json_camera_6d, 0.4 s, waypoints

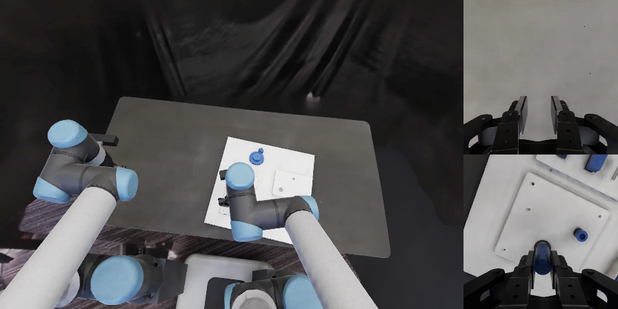R 16 181 895, -2 44 90, 98 -18 11, 15. L -410 76 859, -1 44 90, 100 9 -3, 25. Camera 951, 2 -44 -90
{"right": {"position": [0.016, 0.181, 0.895], "rotation": [-0.205, -0.881, 0.427, 0.979, -0.175, 0.107], "gripper": 0.015}, "left": {"position": [-0.410, 0.076, 0.859], "rotation": [0.096, -0.891, 0.443, 0.995, 0.091, -0.033], "gripper": 0.025}}

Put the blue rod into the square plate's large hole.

{"right": {"position": [0.016, 0.183, 0.898], "rotation": [-0.206, -0.880, 0.428, 0.978, -0.177, 0.107], "gripper": 0.000}, "left": {"position": [-0.410, 0.076, 0.859], "rotation": [0.094, -0.892, 0.443, 0.995, 0.089, -0.032], "gripper": 0.025}}
